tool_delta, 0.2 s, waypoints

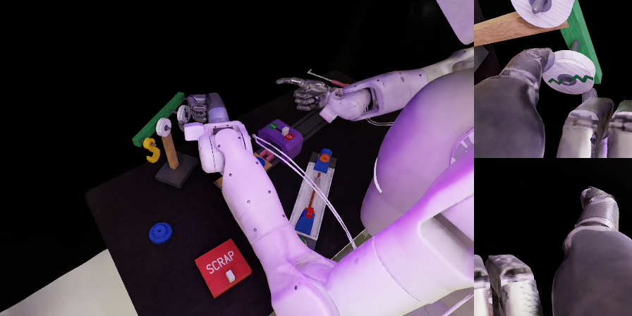R 155 503 755, -96 -17 -20, 26 -62 -74, 94, tips -69 -40 198, -70 -149 198, -28 -77 100, -9 -79 93, 10 -87 83. L -141 463 569, -88 19 44, 35 -37 86, 43, tips -53 71 198, -53 127 200, -23 75 103, -3 77 97, 16 85 87. Camera 703, 0 75 66, 100 1 0

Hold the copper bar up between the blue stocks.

L499499494500500500457t500500500i500500500
